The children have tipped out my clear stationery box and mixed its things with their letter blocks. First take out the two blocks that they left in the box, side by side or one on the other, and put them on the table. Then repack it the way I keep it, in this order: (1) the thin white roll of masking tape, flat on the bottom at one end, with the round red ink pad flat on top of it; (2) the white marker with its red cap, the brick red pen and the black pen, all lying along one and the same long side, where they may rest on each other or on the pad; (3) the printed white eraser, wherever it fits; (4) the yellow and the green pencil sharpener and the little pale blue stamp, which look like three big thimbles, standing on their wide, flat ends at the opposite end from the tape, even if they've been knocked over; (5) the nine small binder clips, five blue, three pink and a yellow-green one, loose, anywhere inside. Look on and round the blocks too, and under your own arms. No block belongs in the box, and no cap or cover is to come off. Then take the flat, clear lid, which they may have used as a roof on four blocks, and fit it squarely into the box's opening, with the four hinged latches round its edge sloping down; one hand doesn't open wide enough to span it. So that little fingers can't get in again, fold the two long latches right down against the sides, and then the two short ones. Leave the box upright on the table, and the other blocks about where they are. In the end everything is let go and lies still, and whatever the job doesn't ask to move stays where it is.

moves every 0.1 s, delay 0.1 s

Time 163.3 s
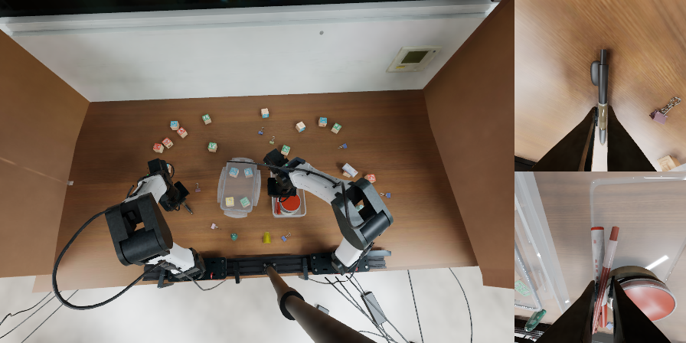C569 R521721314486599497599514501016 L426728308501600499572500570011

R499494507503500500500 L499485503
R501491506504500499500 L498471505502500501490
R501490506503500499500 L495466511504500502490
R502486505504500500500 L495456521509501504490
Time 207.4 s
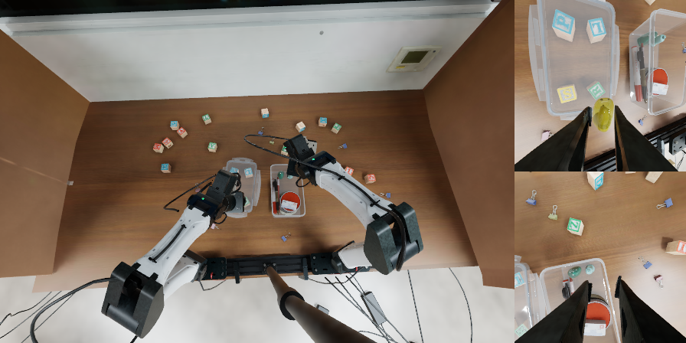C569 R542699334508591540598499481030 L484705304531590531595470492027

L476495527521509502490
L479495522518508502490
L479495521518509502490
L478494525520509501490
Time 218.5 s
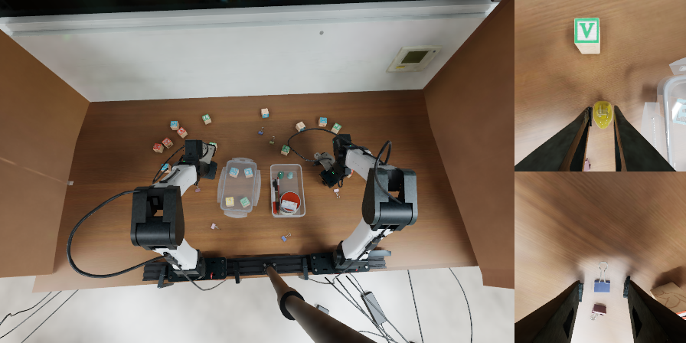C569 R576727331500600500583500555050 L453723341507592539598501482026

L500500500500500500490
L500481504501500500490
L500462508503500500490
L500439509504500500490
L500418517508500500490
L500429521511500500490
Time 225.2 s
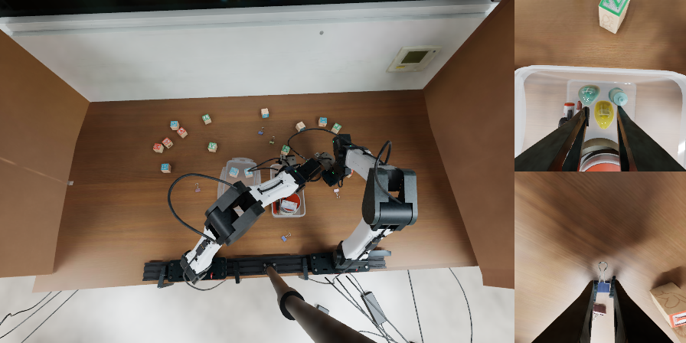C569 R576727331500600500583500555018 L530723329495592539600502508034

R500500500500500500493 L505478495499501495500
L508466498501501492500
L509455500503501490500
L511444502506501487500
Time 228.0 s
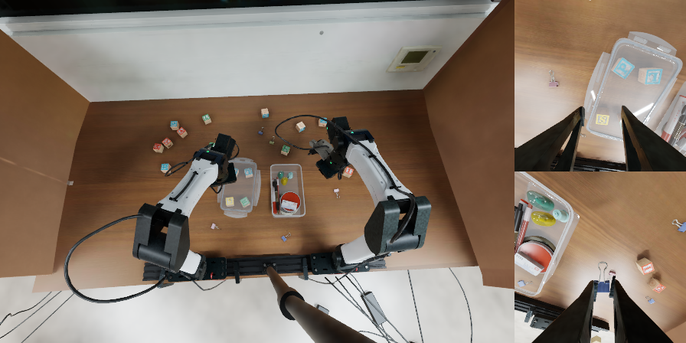C569 R562698327499600502584499554018 L468706323496599511597501524045

R470505476497507500490 L476493495498502495500
R463504474497507500490 L467493494497501495500
R474503480497507500490 L479493496499502495500
R474504481497508500490 L480493500501502496500
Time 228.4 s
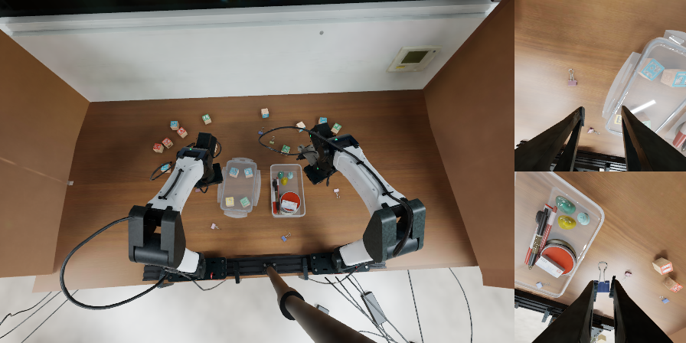C569 R552698323499600502585500552018 L457707321496600505596502527045

R471505478497508499490 L477493502501502496500
R463505474497507499490 L468494503500501496500
R475505479497506499490 L479494505501502496500
R483514483497507499490 L488506505501503496500
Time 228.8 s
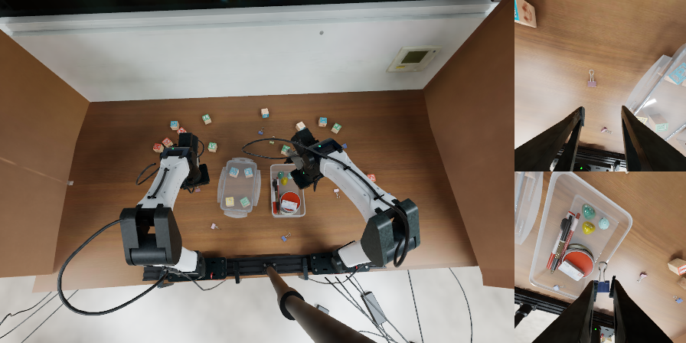C569 R541698318499600502587500549018 L446707319496600501596503529045

R485522485497507499490 L492518505500503496500
R481529483497505499490 L490527502500501497500
R484528483496505498490 L493527496498501497500
R493531485495504497490 L499525495498501497500
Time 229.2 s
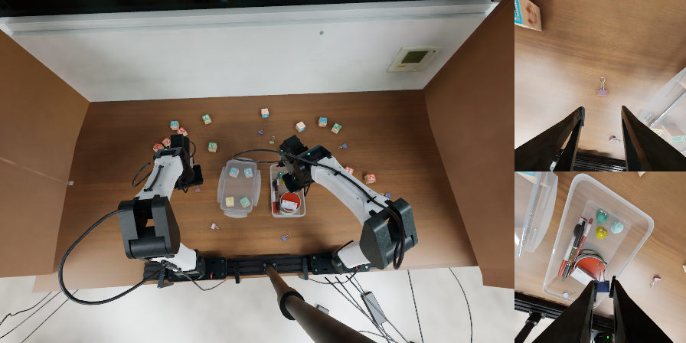C569 R535701316497600504589501545017 L440714320496600499596504528045

R500533488495503497490 L503522500501501497500
R503532489494502497490 L505520500501501497500
R504529488494501496490 L506517499501501496500
R504526489495501497490 L505513500501500497500
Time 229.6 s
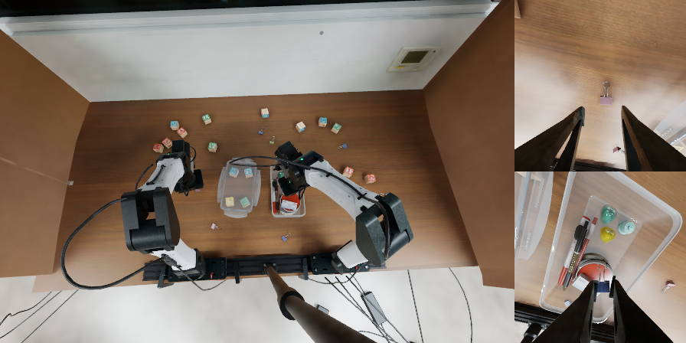C569 R533709316497600504590501543017 L439722319497600498596504527045

R504523489495501497490 L505511501502500497500
R504521489495500497490 L505509501502500497500
R504521489495500497490 L506509500501500497500
R504521489495500497490 L506508500501500497500
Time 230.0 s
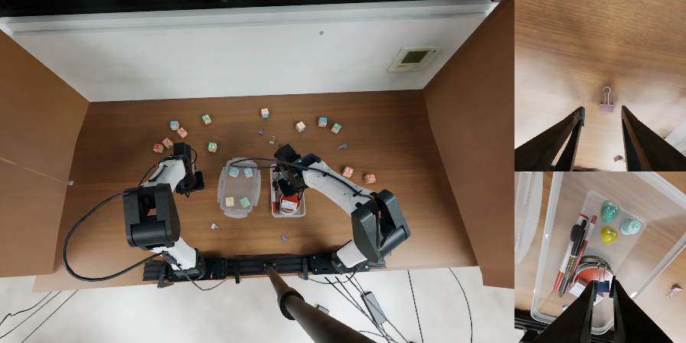C569 R533712316497600504590501543018 L439725319497600498596504527045

R504521489495500497490 L505509500501500497500
R504518489495500497490 L505506501502500497500
R504515489495500497490 L506503501502500497500
R504513489496500497490 L506500501502500497500
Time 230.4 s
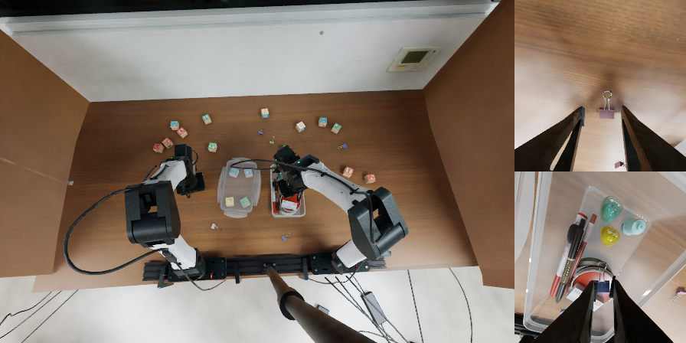C569 R533714316497600503590501543017 L439728319497600498596504527045

R504512489496500497490 L505500501502500497500
R504512489496500497490 L505500501502500497500
R504511489496500497490 L506500501502500497500
R503509492496500498490 L506500501502500497500
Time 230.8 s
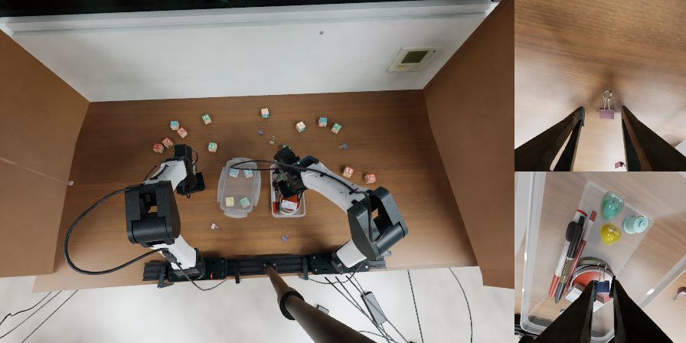C569 R533715315498600502590501543017 L439728319497600498596504527045

R502506495 L505500501501500497500
R501503497 L505500501501500497500
R500501498 L505500501502500497500
L505500501502500497500
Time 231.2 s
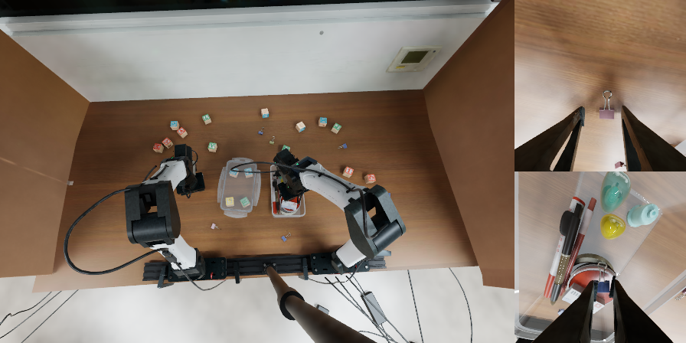C569 R534717313500600500591500543017 L439728319497600498596504527045

L505500501501500497500
L505500500
L505500500
R500500500500500500514 L505500500501500498465
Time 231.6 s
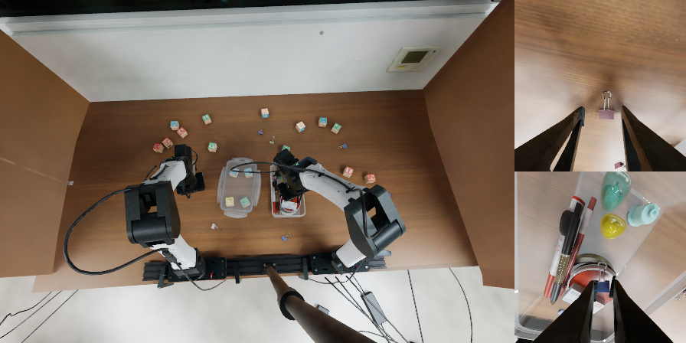C569 R534717313500600500591500543017 L439728319497600498596503527045

R500500500500500500510 L505500500501500498465
R500497500501500500507 L503485502501500499482
R500494499 L501470504502500499493
R501493499 L500463509504500500493
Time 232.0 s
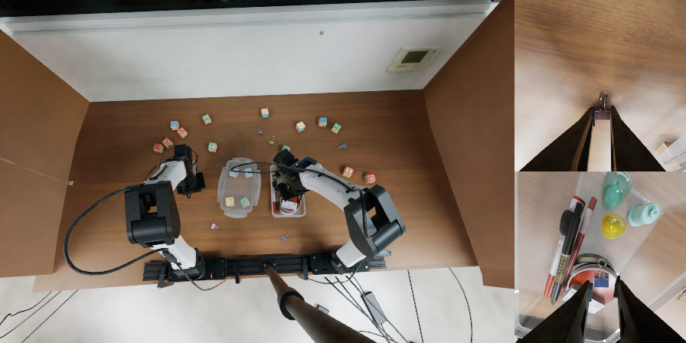C569 R534717313500600499590500543028 L441727316500600494596502527018

R500489500502500502500 L498450520509500501493
R500485502504500503500 L498444521509500501490
R499481503505500503500 L499441517508500501490
R500482503505500503500 L499454517508500501490
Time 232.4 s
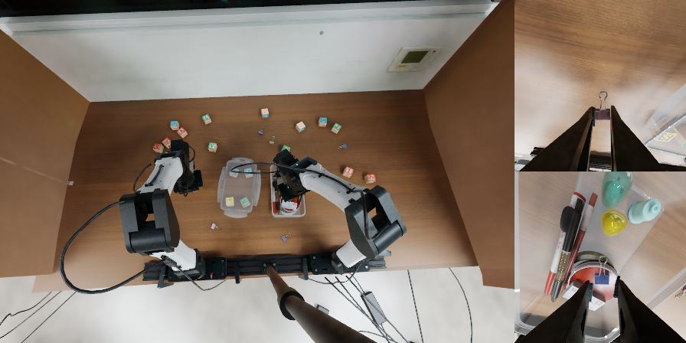C569 R534716312500600500590500543028 L441715317500600494596502527018

R500479503506500504500 L508457514508499501490
R499475503507500505500 L518457509507499501490
R499471503508500505500 L525452508507498501490
R502468505508502504500 L532462507508497501490
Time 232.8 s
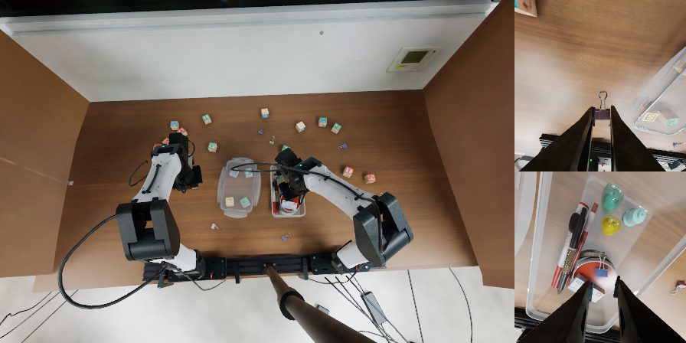C569 R534711313497600504590501543028 L444706317500600494597502526018

R505466508507503503500 L537475504507495501490
R505463513507504503500 L541486497504494501490
R502465517508504503500 L531490496502494500490
R511472519508508502515 L531489497503493500490
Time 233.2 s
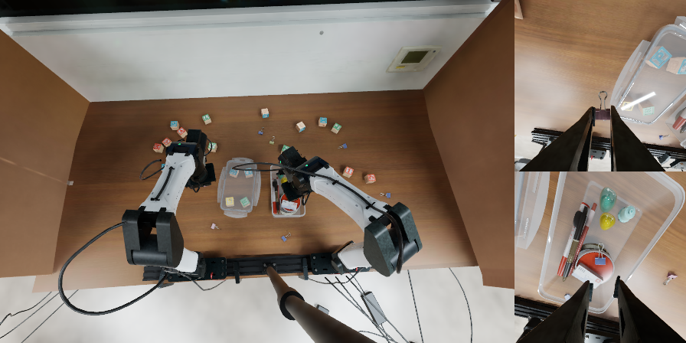C569 R535704312496600505591501542028 L458701317499600497597502525018

R522479517507511501516 L535488499504493500490
R531483516507514500508 L542486500505493499490
R525484514507511499500 L532486502505493499490
R526487512506511499500 L532486502505493499490
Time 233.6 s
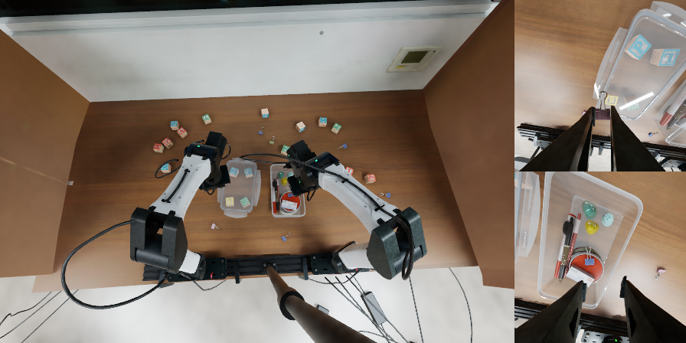C569 R541701315496600508595501532043 L468701315499600497596502527018

R529491511506512498500 L538486502504493499490
R535491513507515498500 L545486501504493499490
R528492510506511498500 L535488503504493499490
R527492512507511499500 L533491502503493499490
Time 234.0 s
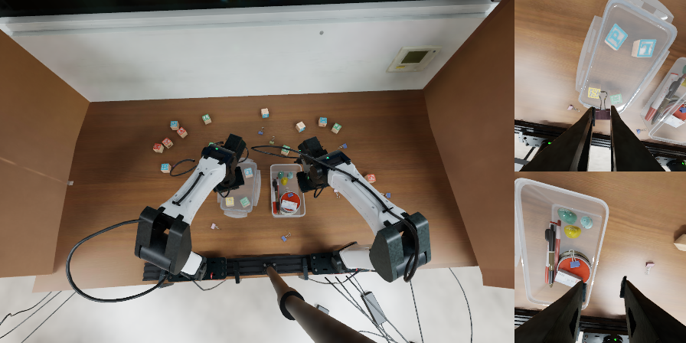C569 R549700318499599511598499519043 L481700313499600498596501529018

R529493512507512499500 L537491501502493499490
R534492513507514498500 L544491500502493499490
R528492510506511498500 L536492501502494499490
R528492511507511498500 L535491501502493499490
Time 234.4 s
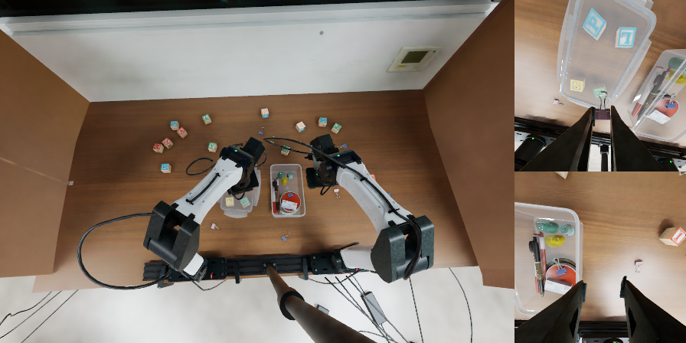C569 R556700320500599514600498509043 L491700312499600498595502531018

R530493511507513499500 L539491500502493499490
R534492512507515499500 L546491499503494499490
R527492509506511498500 L536491499502494499490
R527492509507511498500 L535491499502494499490
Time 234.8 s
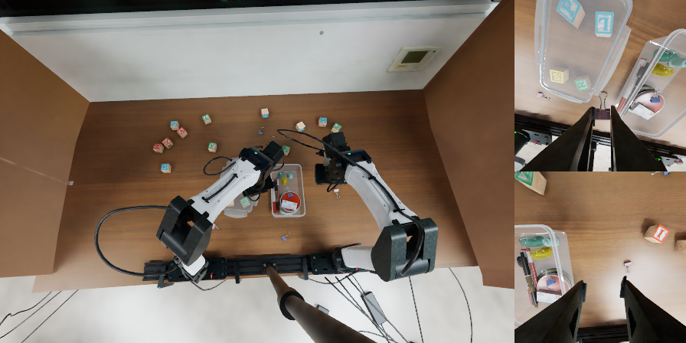C569 R565700324502599517600498495043 L504700309498600498594502533018

R530492510507512498500 L539491499502494499490
R536492511507515498500 L547492498502494498490
R528492509506511498500 L537493498502495498490
R528494509506511498500 L535498499502494498490
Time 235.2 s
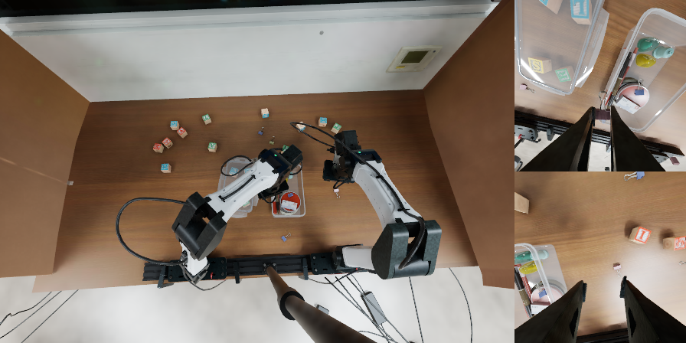C569 R573700326505598520598499483043 L516700308498600498594503535018

R530495510507512499500 L538502498502494498490
R535496511507514499500 L542506498501494498490
R527497506505511499500 L533503497501495499490
R515498503503506499500 L519508499501496499490
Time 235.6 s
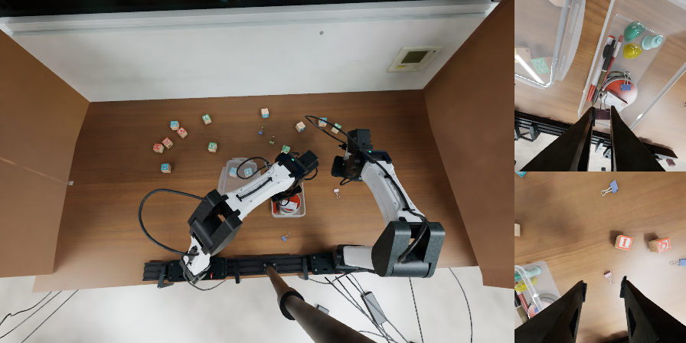C569 R581699330507596525596500471043 L526704306497600497593504538018

R508498501501503499500 L511511502502496498490
R507498500501503499500 L507515501501497499490
R507498501501503499500 L501519497
R507498501 L500519496
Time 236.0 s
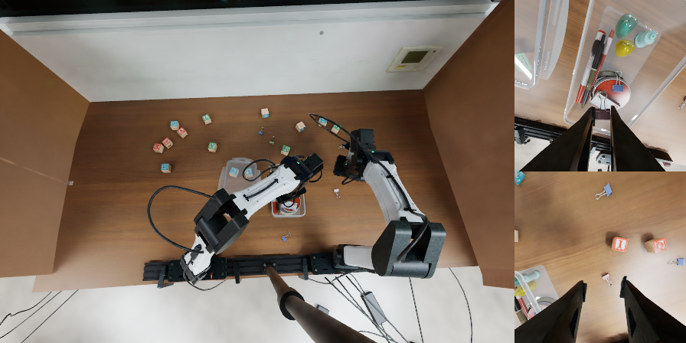C569 R581699330507596526595501470043 L528707307499600499592501540018

R505498501 L500515497
R504498501 L501511497
R503498501 L501510497
R502498501 L502510497
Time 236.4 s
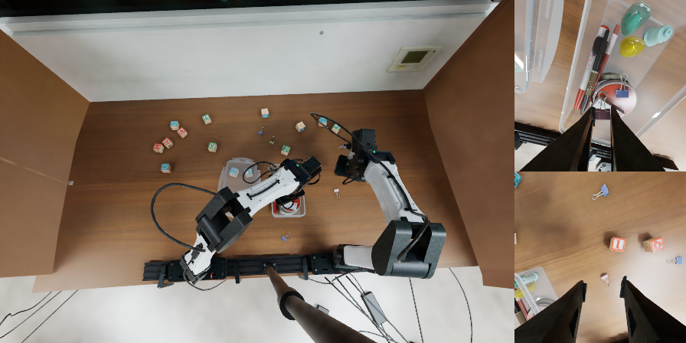C569 R583699330508596525595500468043 L528712307499600498592502540018

R501498501 L501510497
L501509497
L502507497
L502505498
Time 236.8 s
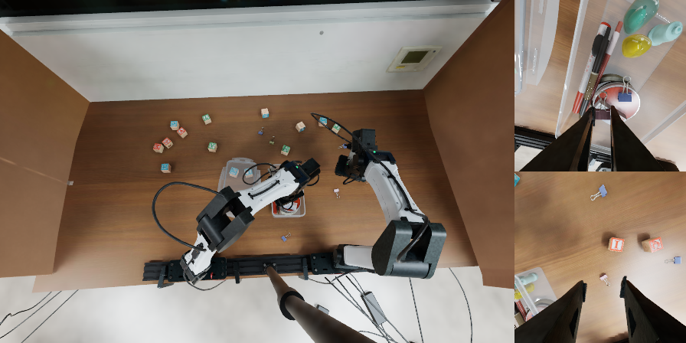C569 R583699330509596525595500468043 L528714307498600498592502540018

L502503498
L502502497
L502502498
L502502498
L502502498
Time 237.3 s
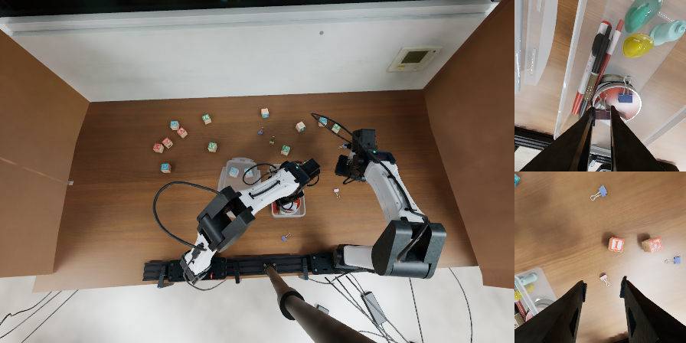C569 R583699330509596525595500468043 L528715307498600498591503541018

L502501499
hold
hold
hold
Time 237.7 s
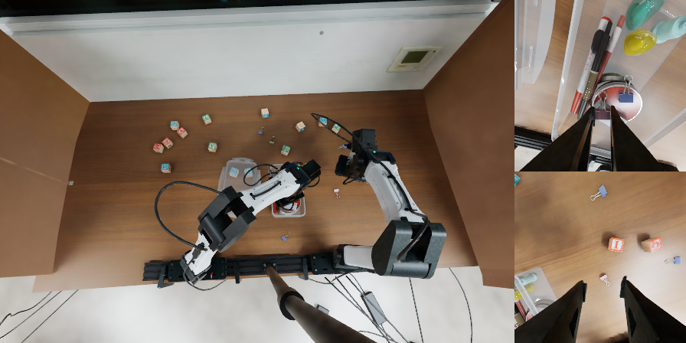C569 R583699330509596525595500468043 L528715306498600498591503541018

hold
hold
L500499500500500500514
L500499500500500500510
L500499500500500500507
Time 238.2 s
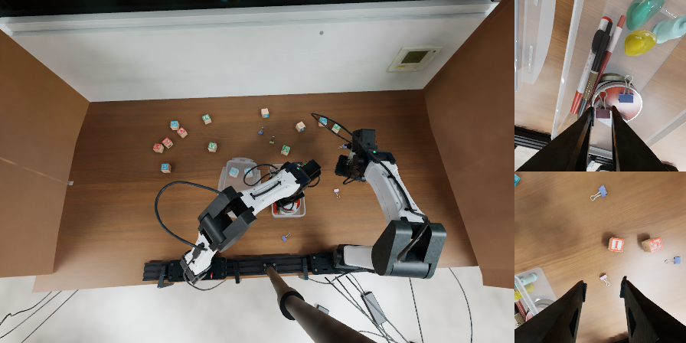C569 R583699330509596525595500468043 L528715306498600498591503541024

hold
hold
hold
L500495500
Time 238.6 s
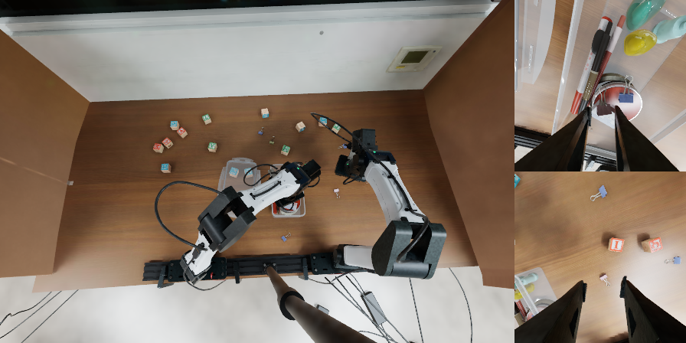C569 R583699330509596526595500468043 L528715306498600498591503541028

L500492500
L501486501502500498500
L502479502503500496500
L503469503505500494500
L503458503506500492500
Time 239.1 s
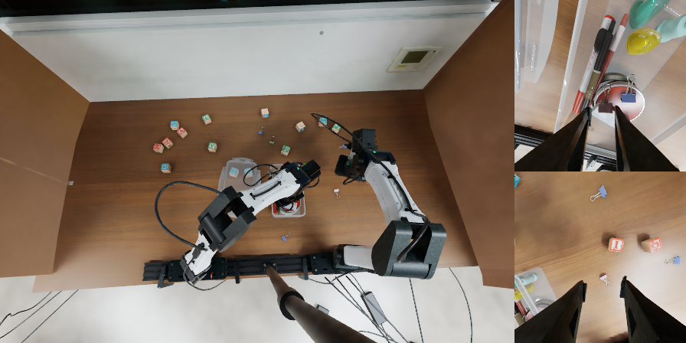C569 R583699330509596526595500468043 L527715306497600497591504541028

R489498510502499500511 L497452502506498491500
R478496521503499500511 L490453500504495492500
R476496523503499500506 L488463499502494494500
R472503523 L478477495500491494535
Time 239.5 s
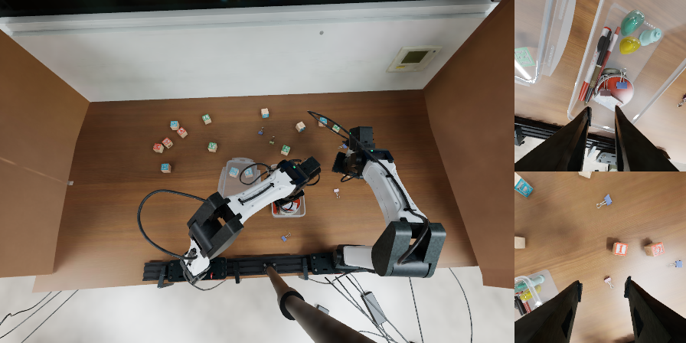C569 R579697334508595530595501469053 L527704305502600501591498542028

R470510520 L468489492498488494535
R465512523497501500500 L460492489497485494518
R476510515497502500500 L473490493499489494500
R476510515498503500500 L474492492499489493500
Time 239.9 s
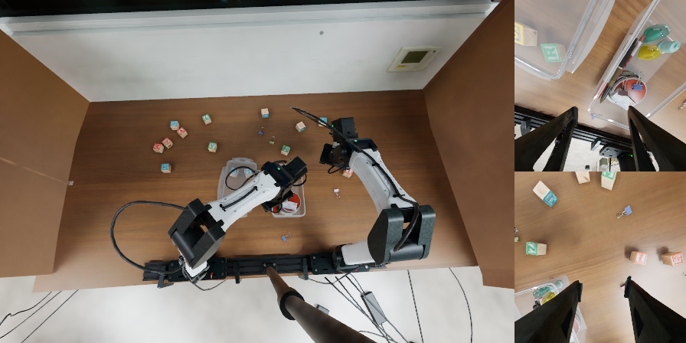C569 R569697341507595531596502471053 L516702302504600499585497552063

R473510518498503500500 L471496490498488493500
R465512522 L461498487497485494500
R475513514497501499500 L474495492498489494500
R476513512497502499500 L474495492498489494500
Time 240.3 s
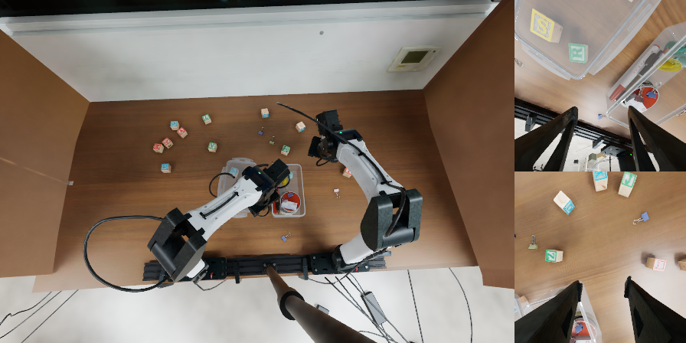C569 R559697348506594532595504470053 L506703299508600498578495562063

R473512515497502499500 L471498490497488494500
R466513521497501499500 L462499487497485494500
R476514512496501498500 L475497491499489494500
R477514512496501498500 L475497491498490494500
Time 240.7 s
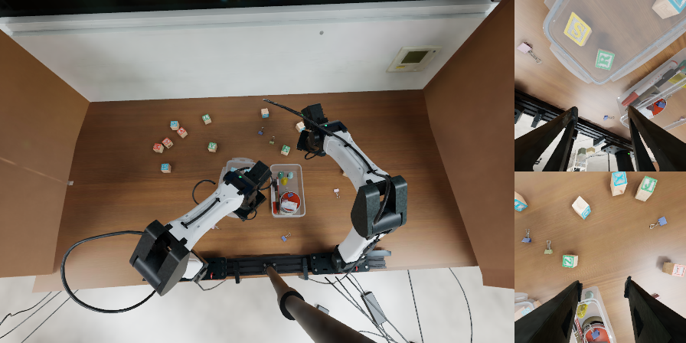C569 R549698355505594533595505470053 L495703295512599496568495573063

R474513515497501498500 L471500489497489494500
R465514522 L463501486496487495500
R462517520497501499500 L462501484496487494500
R463518520497501498500 L462501484496487494500
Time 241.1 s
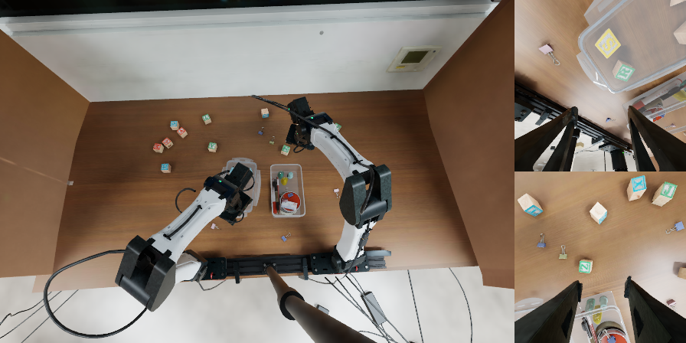C569 R539698362505594533595506470053 L484704293517598495556495583063

R465517520497501498500 L462502483495488494500
R465518521497501498500 L463504483496490494500
R465520521497501498500 L464507484496490494500
R465523520497501498500 L466508483496491495500
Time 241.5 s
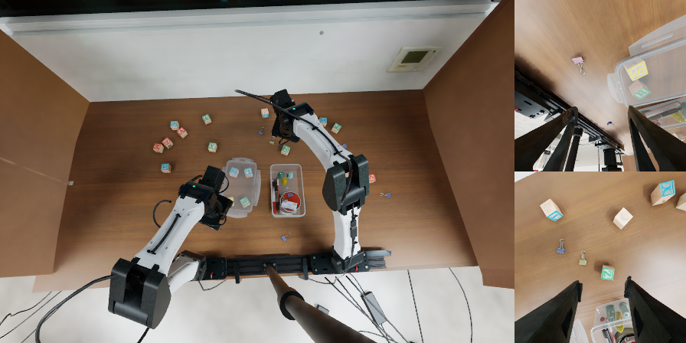C569 R528699369505594533595506470053 L471705289521598492541499591063

R471535515497501498500 L473518487498494495500
R476545512497501497500 L480528490499497496500
R482551508495501496500 L485533491500499496500
R489551503495501496500 L492531492499501497500
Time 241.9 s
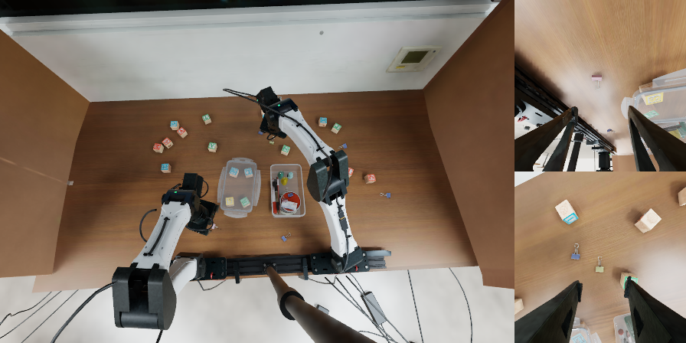C569 R519705376504594533595506469053 L461713285524597491531501595063

R496547497495500496500 L497526494499502497500
R500540494495500496500 L500521495500502497500
R503540489493500495500 L501517496
R503543487492500495500 L501513495
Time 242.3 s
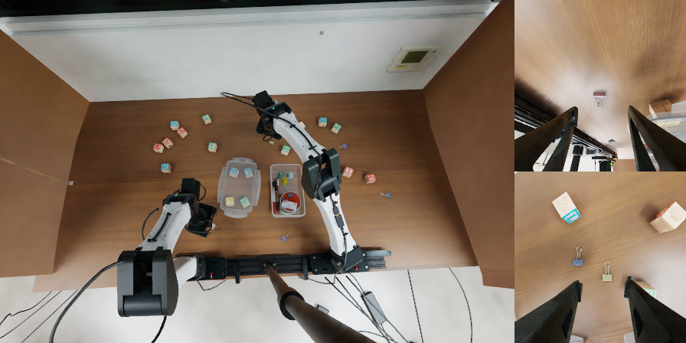C569 R516712379504594534595507468053 L460721284525596490531501595063

R504545487492499494500 L501511496
R504543487492499494500 L501509496
R504540487492499495500 L501509497
R504538487493499495500 L501508497
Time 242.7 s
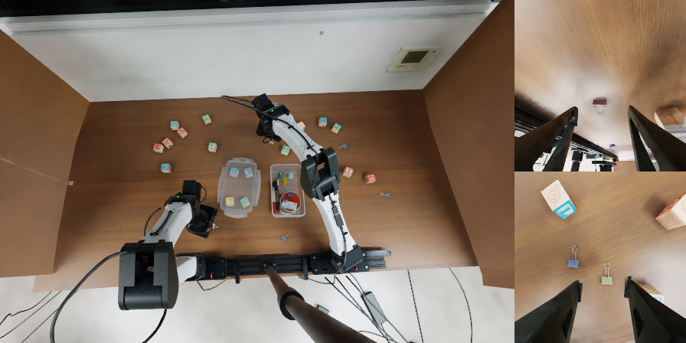C569 R516717378505595532595506468053 L460725284525596490531501595063

R504538487493499495500 L501508497
R504536486493499495500 L501505496
R504535487493499495500 L501503496
R504533487493499495500 L501501497
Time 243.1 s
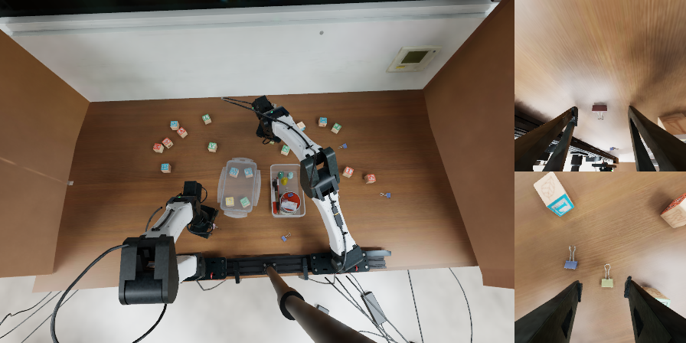C569 R516719378505595532595506468053 L460727284525596490531502595063

R504531487493499495500 L501501497
R504530487493499495500 L501501498
R504529487493499495500 L501501498
R503526488494499496500
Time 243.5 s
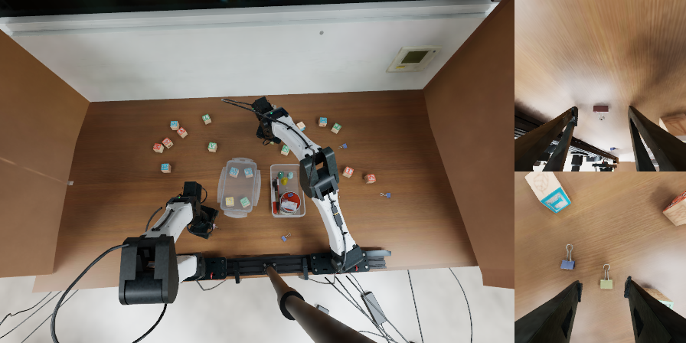C569 R517723377507595529595503468053 L460727284526596490531502595063

R501516492496499497500
R500504497
R500498500
R500498500
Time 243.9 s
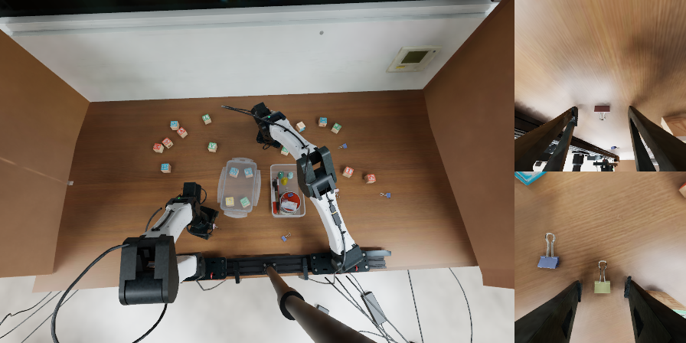C569 R517727375509596526595500468053 L460727283527596490532501595063

R500498500
R500498500500500500460
R500498500500500500460
R499479503503500501477
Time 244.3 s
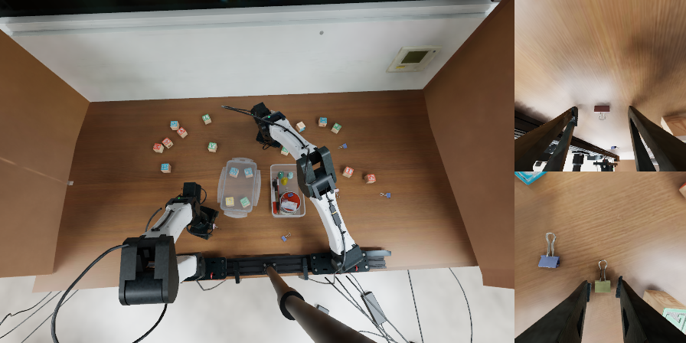C569 R517727375509596526595499468018 L460727283527596490532501595063

R498460505506500503492
R498437506508500504492
R496414508511500506493
R493419513513500507490
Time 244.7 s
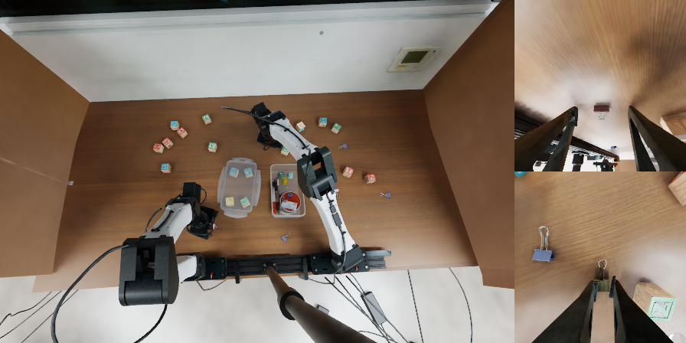C569 R519724373512597523595496468018 L460727283527596490532501595063

R496421502514501508490
R503431482510501505490
R507449466506501503490
R507463463505501503490
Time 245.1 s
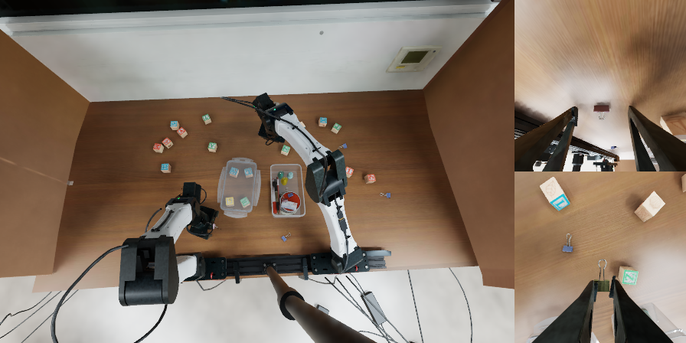C569 R520705368508595530595502469018 L460727283527596490532501595063

R509476461504502503490
R507483474503502503490
R507482474503503503490
R507482471504503503490
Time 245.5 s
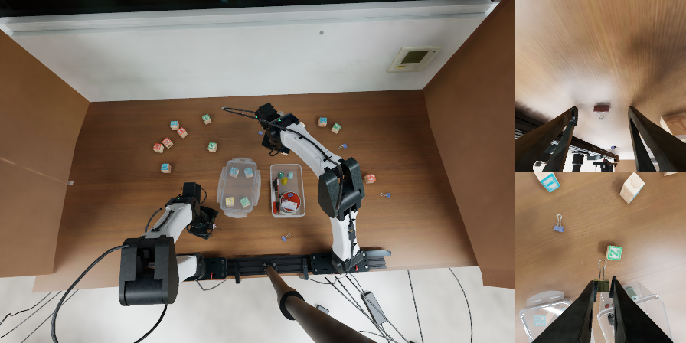C569 R522703356509595529595501469018 L460727283527596490532501595063

R509481462503503502490
R505479474505502503490
R505481475505502504490
R508484471504503503490
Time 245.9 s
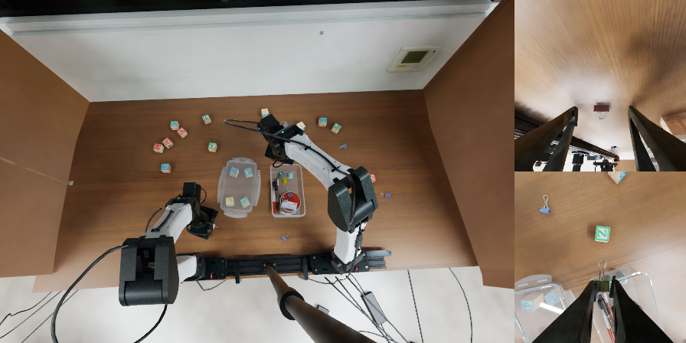C569 R525702346509596527595500468018 L460727283527596490532501595063

R510486462503503502490
R505484475504503503490
R505485475504503503490
R508487471503503503490
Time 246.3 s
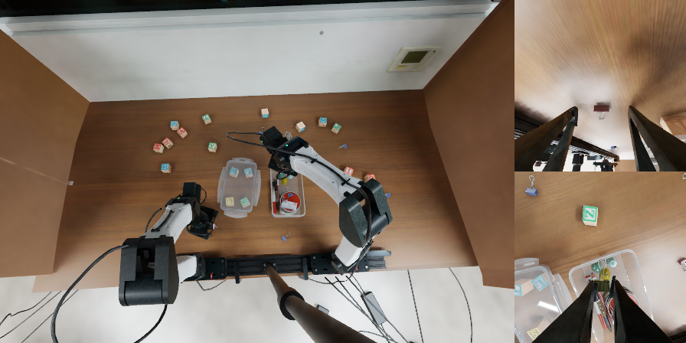C569 R528701335510596526595499468018 L460727283527596490532501595063

R510489462503503503490
R507487473504503503490
R507488473503503503490
R509491469502503502490
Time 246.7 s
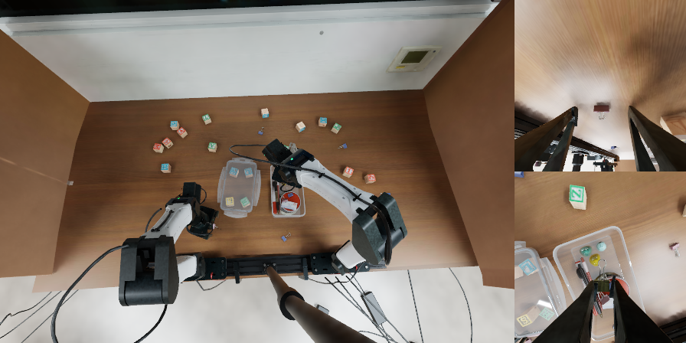C569 R531700323511596526594499467017 L460727283527596490532501595063

R511492460501503502490
R508491472503503503490
R507497474503504503490
R509505470502504502490
